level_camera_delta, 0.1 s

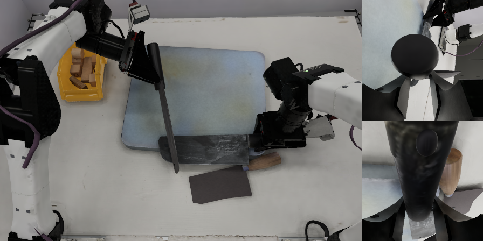R 182 684 270, -1 100 -6, 1 -6 -100, 39. L -82 582 401, 93 33 -17, 23 -86 -45, 31. Camera 736, -2 90 43, 100 3 0

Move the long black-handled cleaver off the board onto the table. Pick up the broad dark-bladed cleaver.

R502503498499500498461 L498454485496502505469
